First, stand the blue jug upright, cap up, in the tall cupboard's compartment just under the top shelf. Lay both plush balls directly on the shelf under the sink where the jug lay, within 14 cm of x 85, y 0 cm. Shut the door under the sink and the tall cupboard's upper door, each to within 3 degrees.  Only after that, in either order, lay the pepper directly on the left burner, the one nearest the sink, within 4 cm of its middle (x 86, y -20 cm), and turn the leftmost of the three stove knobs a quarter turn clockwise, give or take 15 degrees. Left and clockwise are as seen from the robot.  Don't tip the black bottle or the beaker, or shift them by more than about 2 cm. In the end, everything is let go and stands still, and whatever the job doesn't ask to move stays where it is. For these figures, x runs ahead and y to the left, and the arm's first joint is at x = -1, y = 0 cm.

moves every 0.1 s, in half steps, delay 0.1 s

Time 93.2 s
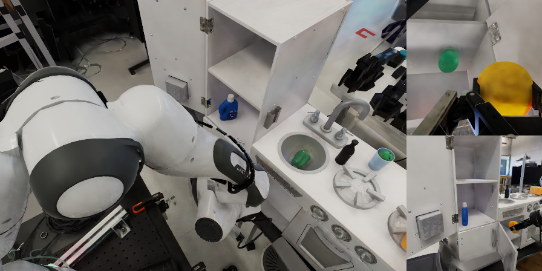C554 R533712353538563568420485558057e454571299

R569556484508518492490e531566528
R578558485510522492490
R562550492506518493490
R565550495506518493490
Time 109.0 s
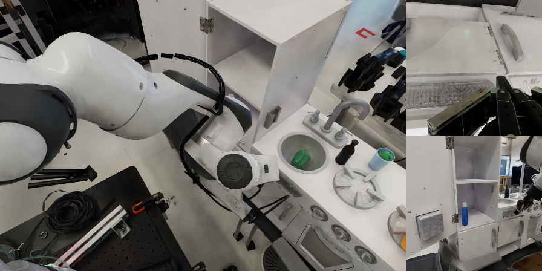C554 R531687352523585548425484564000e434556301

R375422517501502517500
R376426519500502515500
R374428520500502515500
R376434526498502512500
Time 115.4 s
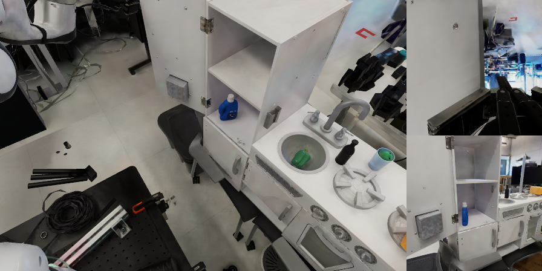C554 R451614467583541537460499592000e397566325

R492506508
R492506508
R493506505
R494504502
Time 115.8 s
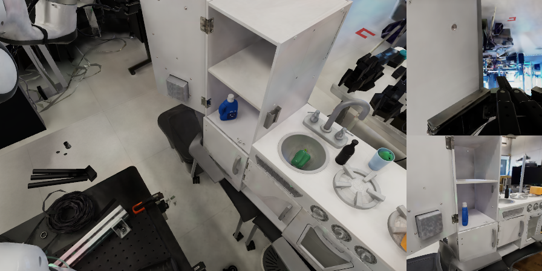C554 R451614468583541538459499591000e397566326

R496504500
hold
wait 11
R501498497
R501498497
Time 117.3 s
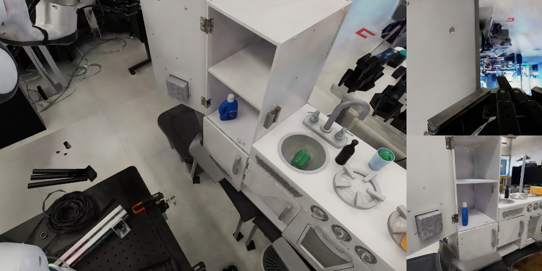C554 R451615468583541539458500591000e397566326

R501498497
R501498497
R501498497
R505496485
R509496475
R503496466
R495496463
R480498448503504501500
R467498431
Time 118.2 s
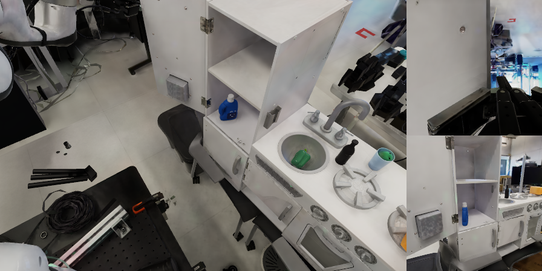C554 R451615465583541538457501590000e396564323

R459498413503506501500
R461496397503508501500
R464496387503510501500
R475494404504508500500
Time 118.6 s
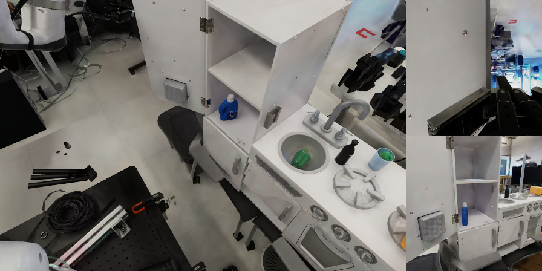C554 R445615456583541538458501591000e395557316

R483496401504508500500
R488496399504510500500
R489496390504510500500
R490494409504508500500
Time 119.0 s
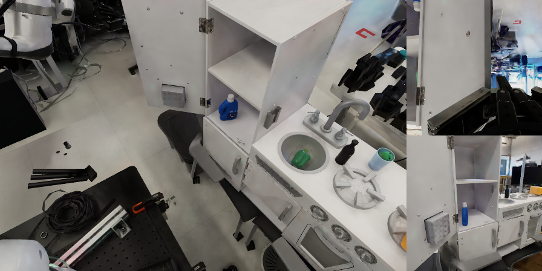C554 R442615443584541536460501592000e394551307

R496492406504508500500
R500492402504508500500
R506492394504510498500
R506492411504508498500
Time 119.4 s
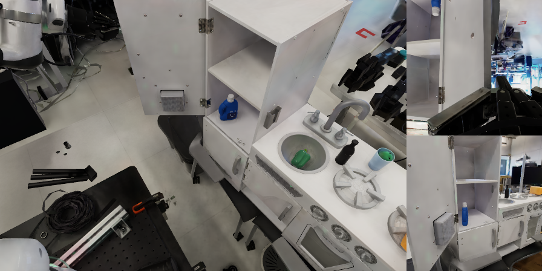C554 R441616431585542533462502593000e394546298

R510492409504508500500
R515490407506508500500
R520490398506510500500
R517490417506508500500
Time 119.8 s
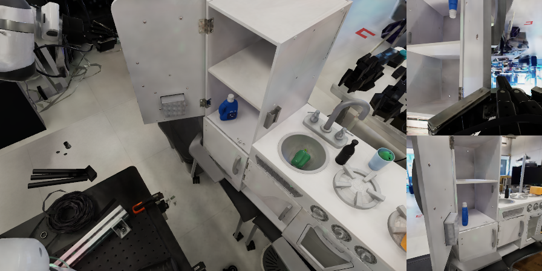C554 R442616418585541531465502594000e395542289

R523490415505506502500
R528488412505506502500
R539488406504506505500
R537488422506506504500
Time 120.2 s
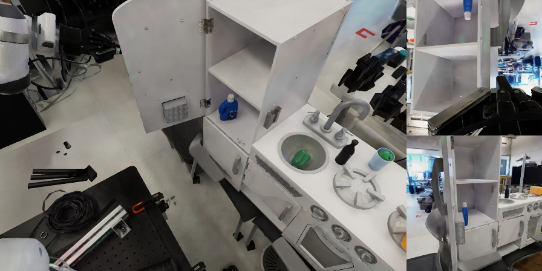C554 R444616407586542530466502594000e397539279

R544488423504506505500
R548490424504504505500
R558492420505504507500
R545494442504502505500
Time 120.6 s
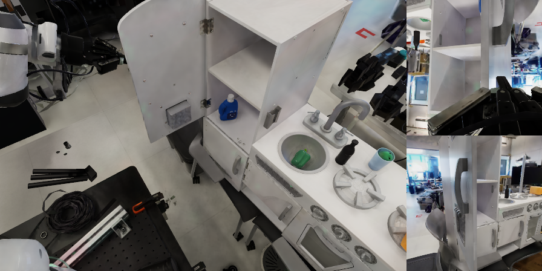C554 R449615395586543528469502595000e399538268

R550492442503502507500
R556492442503502507500
R566492440503502507500
R578492437501502508500
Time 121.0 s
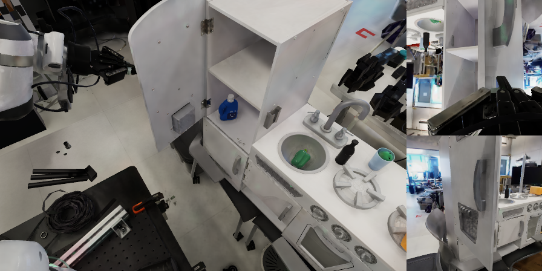C554 R456616385586544526470502595000e401538259

R583490439501502508500
R584490441501500508500e501508439
R589490448501500508500e499508451
R593490453503502507500
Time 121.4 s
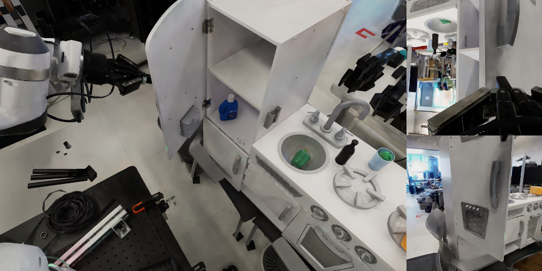C554 R467616376585547525471502596000e403539251

R595490458503502507500
R599490467503502507500
R602490475500502506500
R604488478500502506500
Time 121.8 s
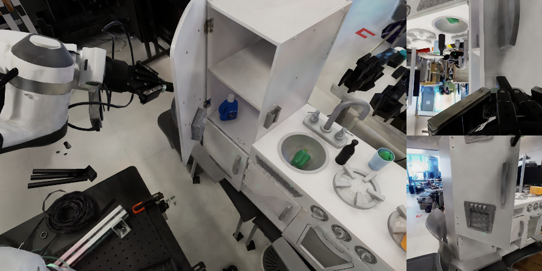C554 R480616369584549524472501596000e403540246

R610486489500504506500
R615482500502504506500
R622482508502504504500
R627486519502504504500
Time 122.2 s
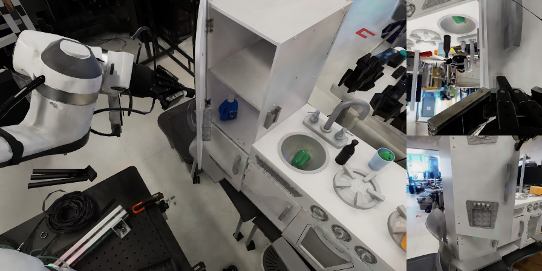C554 R492616365582552524472500596000e404540246

R630488526499506503500
R630488532499506503500
R631488543499506503500
R628490548499506503500
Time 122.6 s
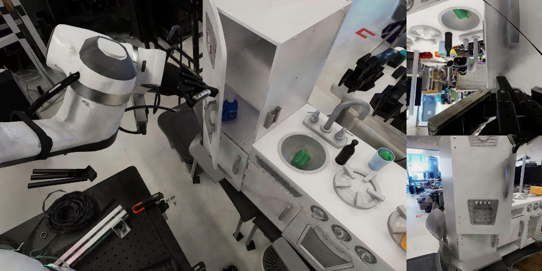C554 R506616365581554523472499596000e407539253

R622490549499506503500
R600490543499506503500
R589490541498506501500
R579490539
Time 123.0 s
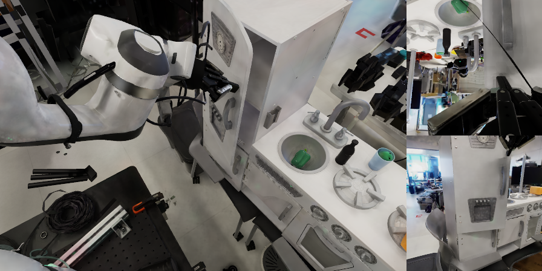C554 R518616369580556522473500596000e410538264

R574488536
R565486531502506499500
R560486529
R555486527
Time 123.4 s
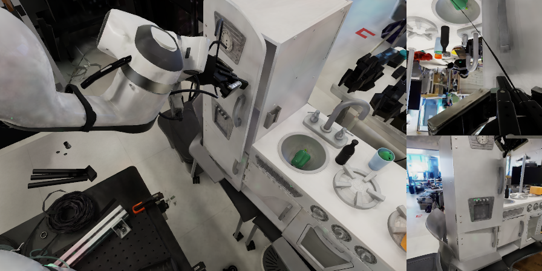C554 R524616372579557521474501597000e411539271

R552484526
R551484524503504501500
R550484522
R550484522
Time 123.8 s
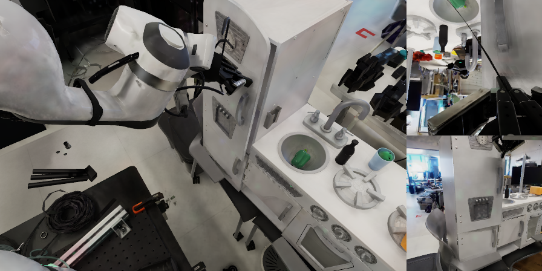C554 R527617374579558520475500597000e412540275

R546486522
R541486520
R536486518
R534484514
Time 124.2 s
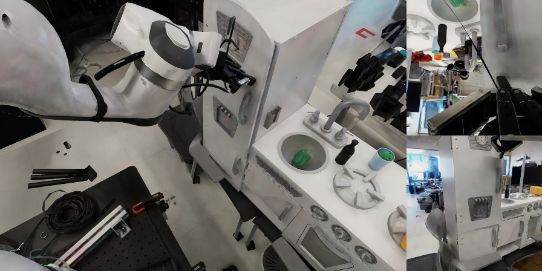C554 R529617375579558520475500597000e413540277

R531484513
R531484513
R528486510
R519492509
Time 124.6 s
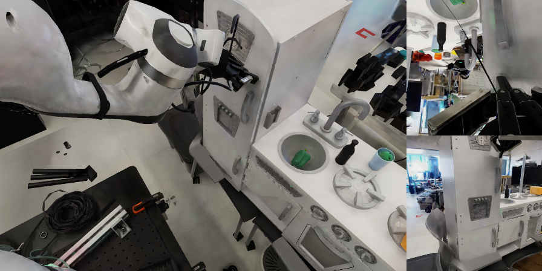C554 R531615376579558520476500597000e413540278

R511498506
R503498503
R503498503
R496502474497500499500
R488506444493502499500
R487506443493502499500
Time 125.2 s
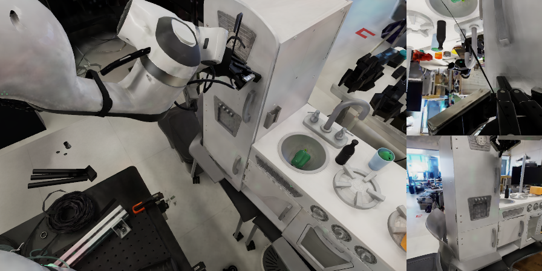C554 R532615376579558520476499597000e413541279

R497520425485504500500
R504528416479506502500
R512536408475508502500
R520542407473510503540
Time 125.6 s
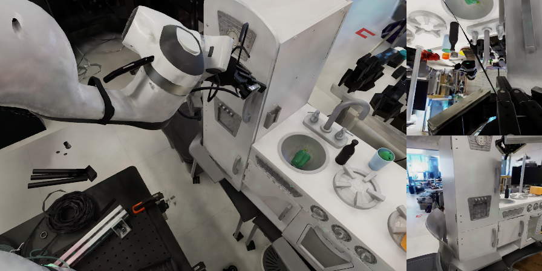C554 R535618368580559514478506597000e414540278

R523546410468510502540
R528550412468512502540
R533558419468510507540
R538562424471510508535
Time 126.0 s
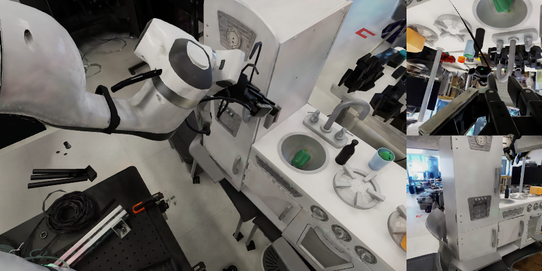C554 R541624356580560502482520596026e415541279

R542560428471508508526
R550562442475504513517
R557564459481500517508
R560564473485498521500
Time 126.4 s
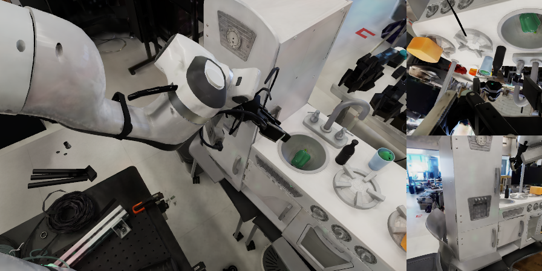C554 R547634346576565492483531594057e418543285

R562566494494492526500
R562570513502486532500
R546552522504488524500
R543552530509486527500
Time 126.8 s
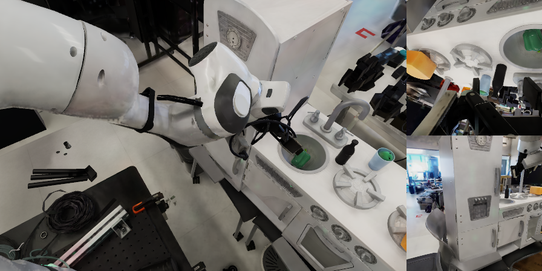C554 R557644343566575493476530592057e425548292

R540554540511484532500
R543558547516480539500
R550560548517478541500
R552564546518478542500
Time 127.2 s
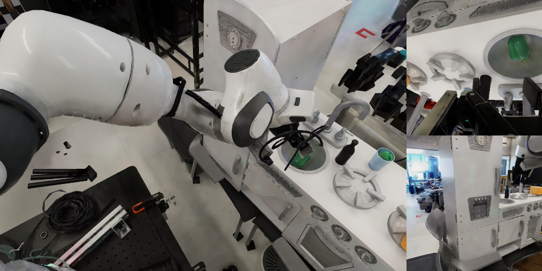C554 R564652348553585503464519591057e436553294

R551564550517478545500
R546560554516480543500
R542550554514482540500
R534542551514484533500
